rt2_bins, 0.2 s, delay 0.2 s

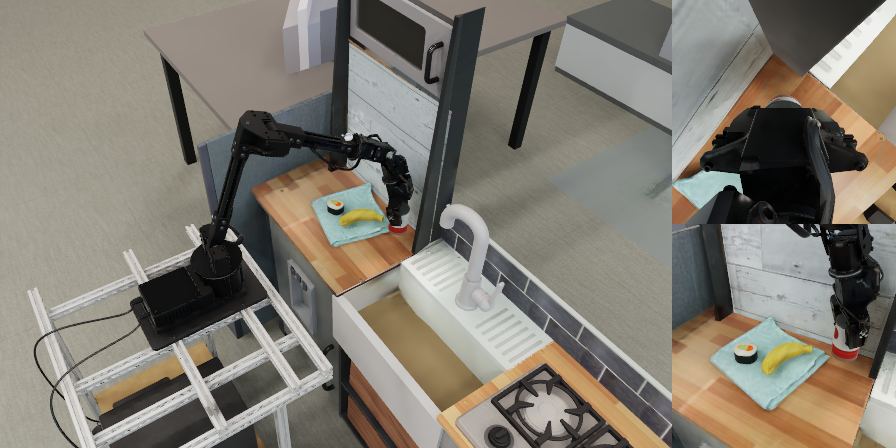R 382 -78 83, 17 -19 -97, -77 -64 -1, 42. Camera -223 -788 945, 38 61 -70, 84 -54 0

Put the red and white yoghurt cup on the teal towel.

0 127 143 145 128 126 137 95
